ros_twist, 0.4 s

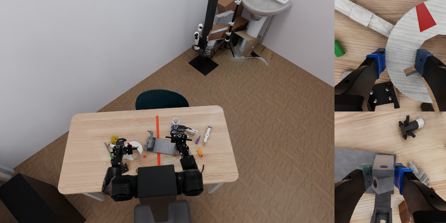R 340 -140 90, 26 -5 -96, -21 -98 0, 27. L 304 217 50, 26 3 -96, 9 -100 0, 39. Camera -162 -38 1334, 50 -3 -86, -8 -100 -1

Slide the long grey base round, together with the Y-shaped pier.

right_twist: {linear: {x: 0.031, y: 0.017, z: 0.000}, angular: {x: -0.01, y: 0.00, z: 0.40}}
right_gripper: {position: 0.000}
left_twist: {linear: {x: 0.000, y: 0.000, z: 0.002}, angular: {x: 0.01, y: 0.00, z: 0.00}}
left_gripper: {position: 0.000}
